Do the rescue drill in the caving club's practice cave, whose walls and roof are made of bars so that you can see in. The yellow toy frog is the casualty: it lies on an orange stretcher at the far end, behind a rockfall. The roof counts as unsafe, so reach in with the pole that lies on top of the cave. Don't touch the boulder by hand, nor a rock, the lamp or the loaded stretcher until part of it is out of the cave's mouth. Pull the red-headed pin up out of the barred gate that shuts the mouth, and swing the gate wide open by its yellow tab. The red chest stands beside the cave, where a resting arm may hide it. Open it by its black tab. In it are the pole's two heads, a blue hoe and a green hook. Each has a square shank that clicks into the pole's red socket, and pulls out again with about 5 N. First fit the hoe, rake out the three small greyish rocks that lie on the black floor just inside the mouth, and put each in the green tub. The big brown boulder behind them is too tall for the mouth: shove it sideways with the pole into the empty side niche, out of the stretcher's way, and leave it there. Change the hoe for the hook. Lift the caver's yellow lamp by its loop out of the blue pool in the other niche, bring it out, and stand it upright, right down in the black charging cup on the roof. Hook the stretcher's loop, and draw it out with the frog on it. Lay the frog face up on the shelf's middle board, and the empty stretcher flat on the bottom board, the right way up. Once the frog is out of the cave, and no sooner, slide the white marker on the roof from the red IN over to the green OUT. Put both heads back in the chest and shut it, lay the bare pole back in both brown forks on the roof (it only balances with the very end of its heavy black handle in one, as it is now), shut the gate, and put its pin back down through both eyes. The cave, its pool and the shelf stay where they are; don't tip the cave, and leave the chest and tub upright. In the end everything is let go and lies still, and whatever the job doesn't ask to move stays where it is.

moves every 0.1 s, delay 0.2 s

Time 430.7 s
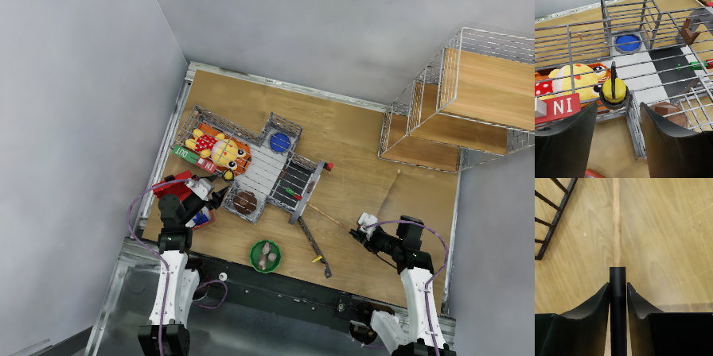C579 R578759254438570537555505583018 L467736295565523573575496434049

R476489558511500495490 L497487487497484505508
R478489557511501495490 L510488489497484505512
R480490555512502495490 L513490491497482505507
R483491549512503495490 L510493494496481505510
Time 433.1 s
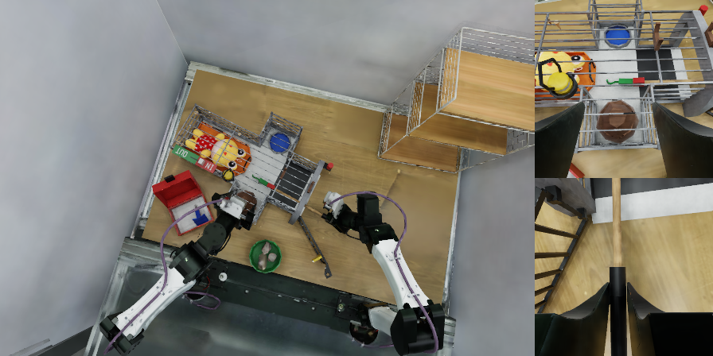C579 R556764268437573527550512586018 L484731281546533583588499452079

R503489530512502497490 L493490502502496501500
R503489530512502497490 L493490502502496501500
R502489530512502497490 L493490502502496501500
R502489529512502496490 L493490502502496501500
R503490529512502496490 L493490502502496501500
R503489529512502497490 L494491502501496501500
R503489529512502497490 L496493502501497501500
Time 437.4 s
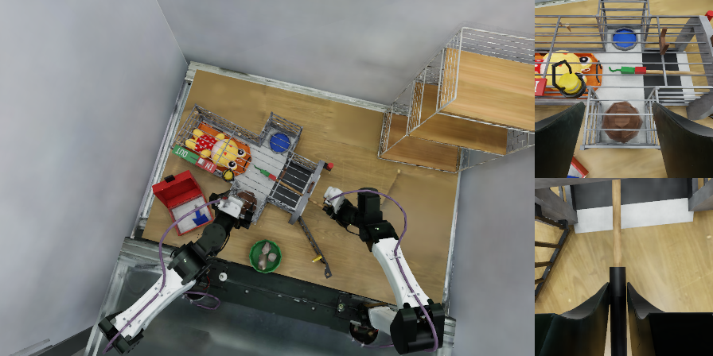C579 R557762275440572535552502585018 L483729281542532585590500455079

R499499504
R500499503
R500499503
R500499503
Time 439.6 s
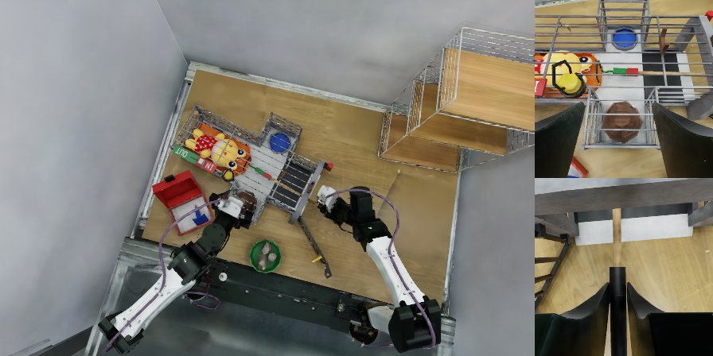C579 R552762277441572536551499586018 L483729281542532585590500455079

R491499506
R494500505
R494501503
R494502501499502501490
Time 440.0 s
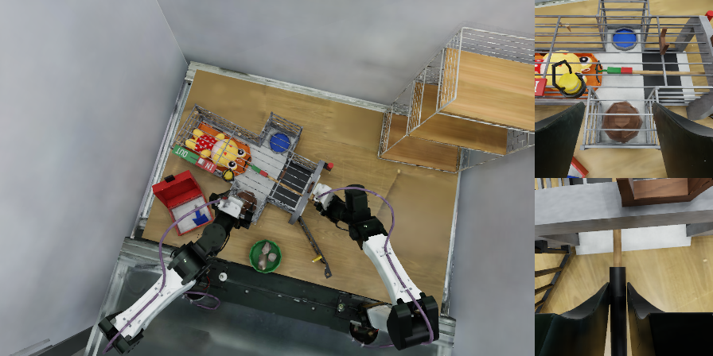C579 R549762279441572537551498586018 L483729281542532585590500455079

R493503500498501501490
R494502500
R496501501
hold
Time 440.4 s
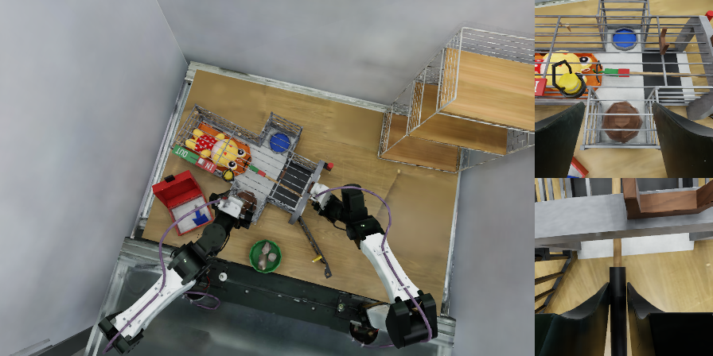C579 R547762279441572536551499586018 L483729281542532585590500455079

hold
hold
hold
hold
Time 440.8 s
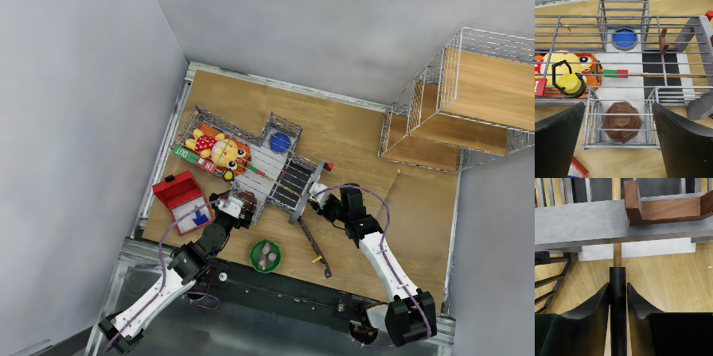C579 R547763279441572536551499586018 L483729281542532585590500455079

hold
hold
hold
hold
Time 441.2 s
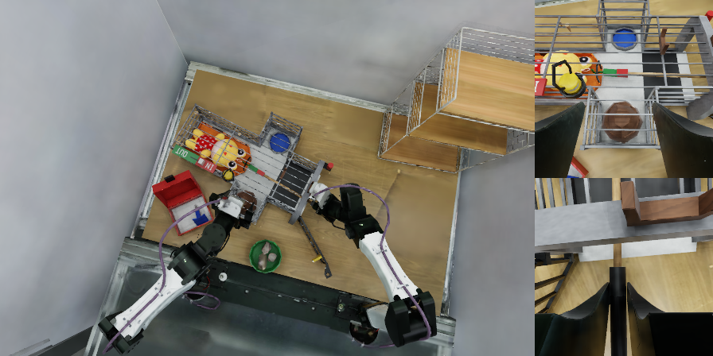C579 R546763279441572536552500585018 L483729281542532585590500455079

hold
R501498498
R501495496499500501490
R501491496
R500486495500499502490
R501483494
R501482492
R503479491
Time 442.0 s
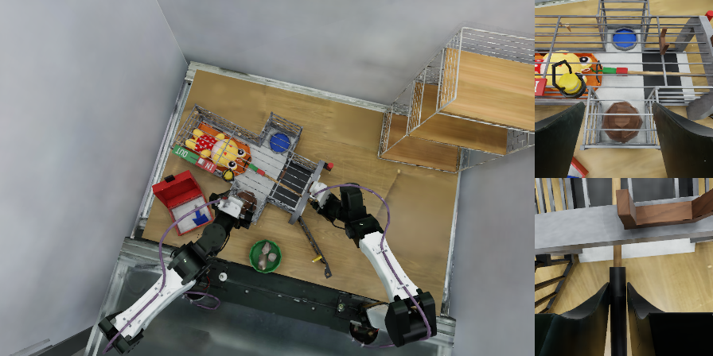C579 R546762279441572536552501585018 L483729281542532585590500455079

R505475492500499503490
R504478495501499503490
R502484496502499502490
R505489492501498502490
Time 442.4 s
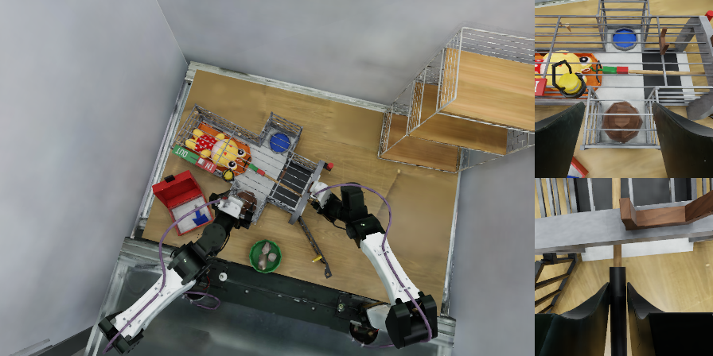C579 R546759279441572536552501585018 L483729281542532585590500455079

R509491488500497503490
R514493484499497503490
R519496479499497502490
R520498476499497502490
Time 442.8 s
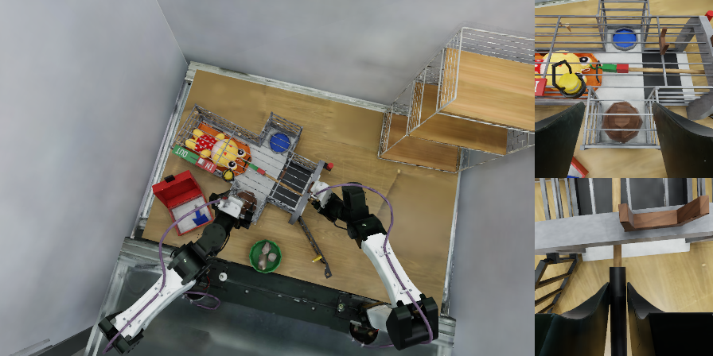C579 R547758279440572536552501585018 L483729281542532585590500455079

R520500473498497502490
R520500472497497503490
R521500472497497503490
R522501470497497503490
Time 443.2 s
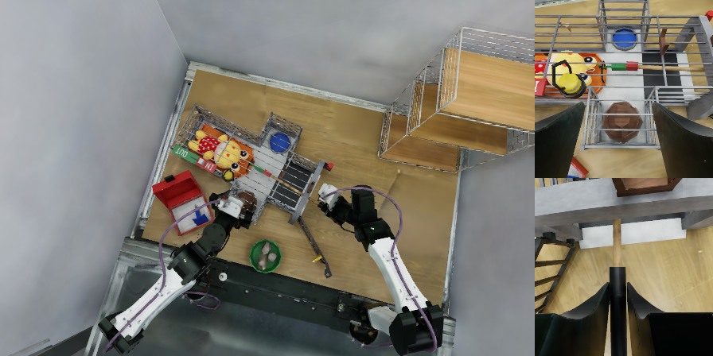C579 R552757277441571537553500585018 L483729281542532585590500455079

R521502468497497503490
R520502466497497503490
R520502466496497504490
R519502466496497504490
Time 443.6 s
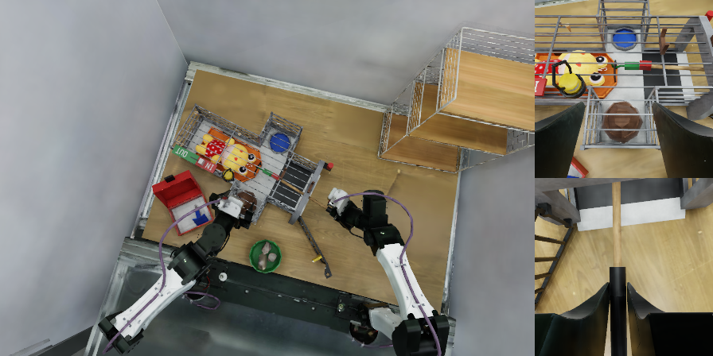C579 R560757273441572537554501584018 L483729281542532585590500455079

R519503466496497504490
R518503465496497504490 L499496498498501502500
R516503464496497505490 L498492496497502503500
R516503464496497505490 L501479494497507505500
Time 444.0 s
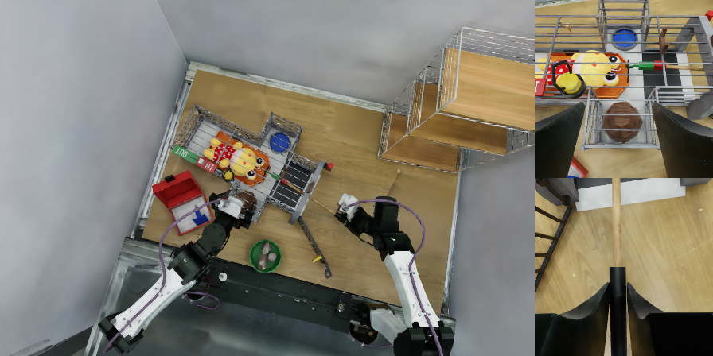C579 R567757268441572538556502583018 L483729281542532585590500455079

R515504463496497505490 L504473493497511507500
R514504463495497506490 L508476493497518510495
R513504463495497506490 L509483494497523512495
R512504463495498506490 L508495494497526514493
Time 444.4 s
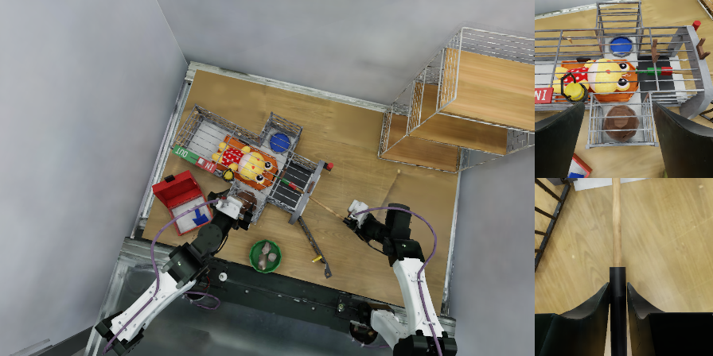C579 R574757263442572539557502582018 L484719280546531583587501451079

R510504462495498507490 L509502493496528515494
R509503461494498507490 L510504490496529514491
R508503460494498507490 L510503489496529514494
R506503460494499508490 L510503489496529513492
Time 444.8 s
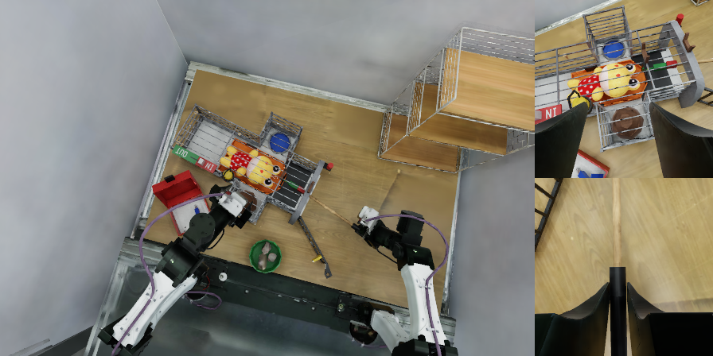C579 R581757258442572539559503581018 L485713281557537573576510436070

R504503458494499508490 L509502488496529513495
R503502458493500508490 L508502488496529512492
R502502458493500509490 L506503487496529512495
R501501459493500509490 L505503487495528512492
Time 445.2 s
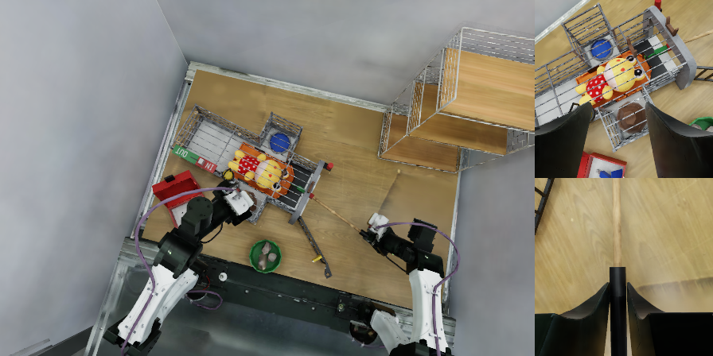C579 R587757252443572540561504579018 L487710282568546558557517420061

R500501459494500510490 L504502485495528512495
R499500459494500510490 L505501484495528511492
R498500460494501510490 L504503484494528511495
R496499461494501510490 L502504483493528512492
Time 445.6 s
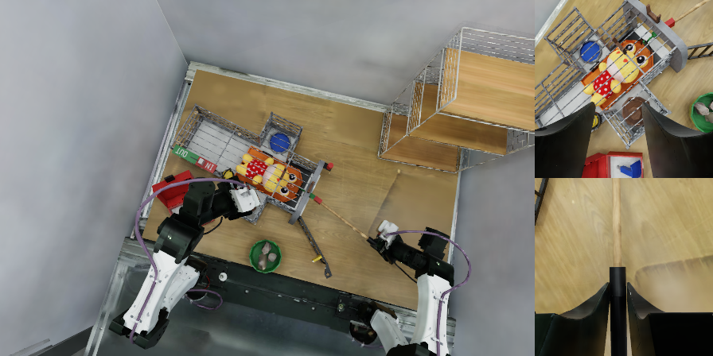C579 R593757246444572541563506577018 L489708282573555541535521409053

R495498462494501510490 L501503482492528512495
R494497462494502510490 L505498490494525510492
R495497463494502510490 L508495497496522507495
R495496464494502510490 L506498496496516504500
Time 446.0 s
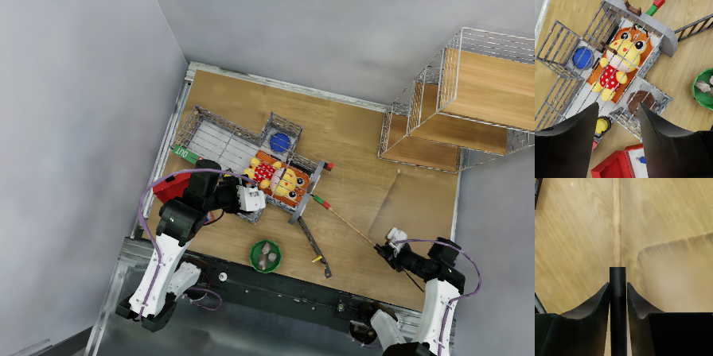C579 R599757240445572542566507575018 L490705283573564523511523403044

R495495465494502509490 L502503491495511502500
R495495466494502509490 L499507485494507501500
R495495468494501509490 L499505485494504500500
R495495470494501509490 L500503487494503499500
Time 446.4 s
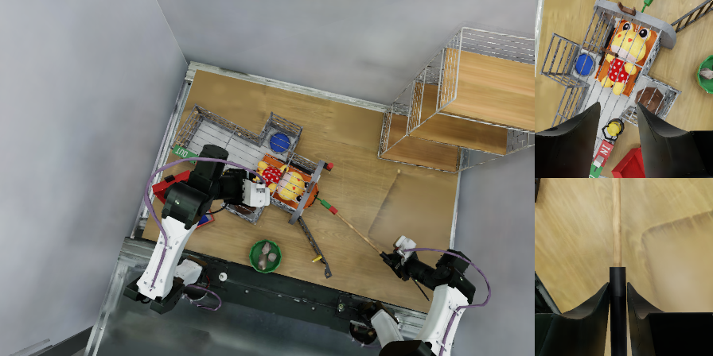C579 R603756234446572543570509571018 L492703286572568515497525403041

R495495472494501510490 L500503489494503499500
R494496474494502510490 L499503489495502499500
R493496474494502511490 L500503489495502499500
R493497481496501509490 L500503490495502498500
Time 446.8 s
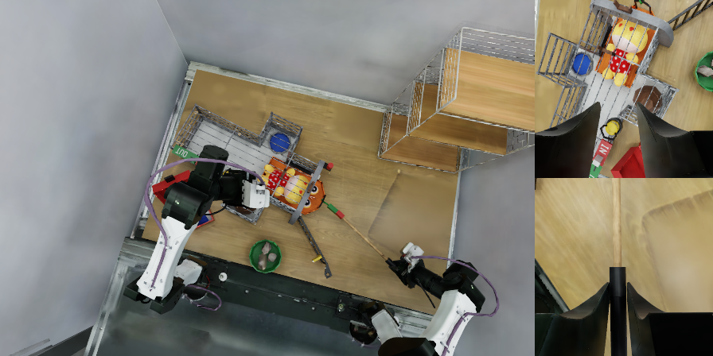C579 R607756229447572545572510569018 L492704285572568514495524403041

R493498487497500506490 L500503490495502498500
R488499490496501507490 L500503490495502499500
R484501489494502508490 L500503490495503498500
R483504490493502507490 L500503490495502498500
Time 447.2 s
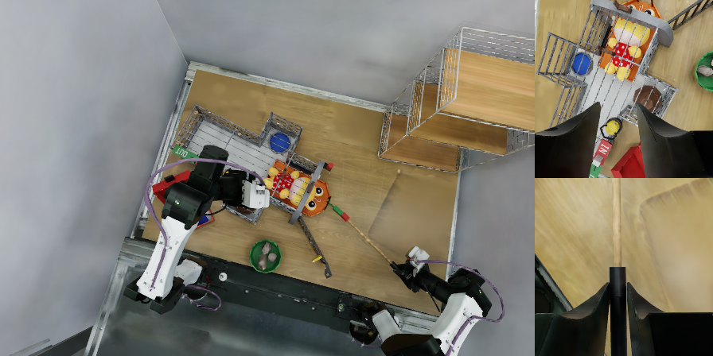C579 R610756226448572545573510567018 L492704285572568514495524403041

R483507490492502506490 L500503490495502498500
R481509489491502505490 L501503489494502499500
R478511488491501506490 L501503489494502499500
R478510484490501507490 L500503490494502499500
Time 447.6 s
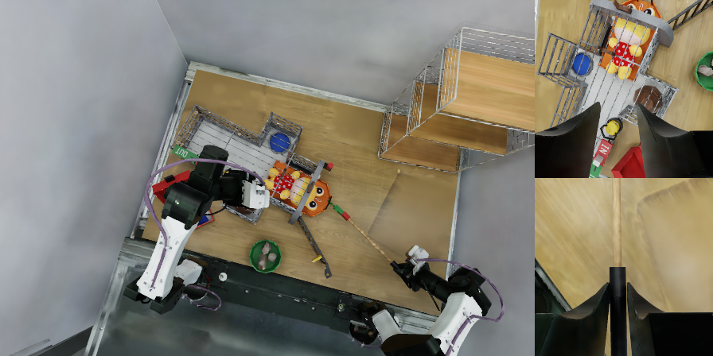C579 R611757227449573545574510567018 L492704285572568514495525403041

R479508481491500508490 L500503490495502498500
R483504478491501510490 L500503490495502498500
R485501475492501512490 L500503490495502498500
R488499474493501513490 L500503490495502498500
